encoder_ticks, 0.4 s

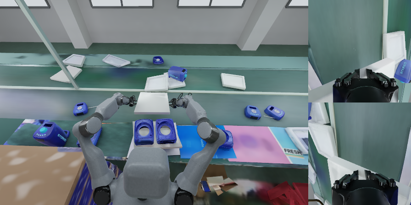R joints -109 -64 53 70 -113 -12 33, 728 -169 259, 55 40 -73, -79 -5 -62, 16. L joints 107 70 -52 -70 110 7 -32, 734 149 257, 56 -33 -76, 79 -8 61, 16. Camera -64 -68 1191, 65 4 -76, 4 -100 -1
811,1320,2654,2846,765,1913,2420,16,3270,2847,1455,1250,3296,2127,1685,16

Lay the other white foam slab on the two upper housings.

976,1409,2598,3075,711,1935,2375,15,3093,2795,1482,971,3294,2045,1773,15
